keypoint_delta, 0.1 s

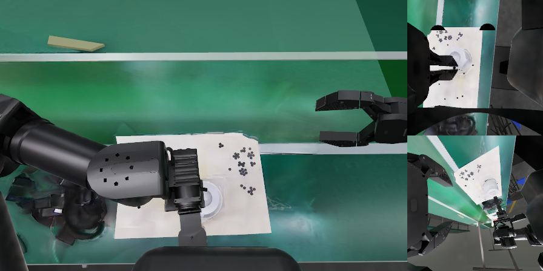R 247 459 218, -84 50 22, -44 -86 27, 108. L -39 605 54, 0 100 1, -100 0 -10, 9. Camera 762, 0 93 37, 100 0 0

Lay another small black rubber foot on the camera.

R500500500498496501502504499 L512511495504499500495499499
